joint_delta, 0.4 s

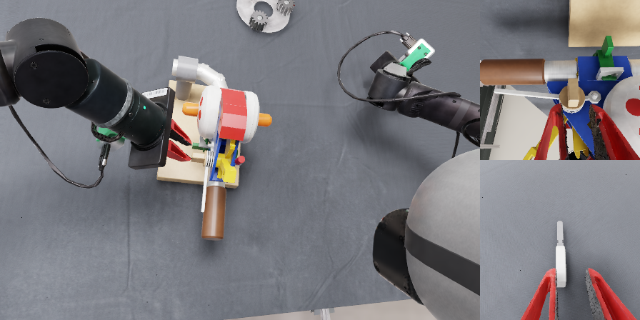R joints 12 148 -100 -80 -90 113, 595 -399 51, 56 -65 -51, -76 -65 0, 20. L joints -32 127 -55 -10 52 -145, 343 140 193, -9 -63 -77, 99 -16 1, 18. Camera 153 198 700, 31 -25 -92, -10 -97 24

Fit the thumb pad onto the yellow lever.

R498503499497498500501 L500500500500500500501
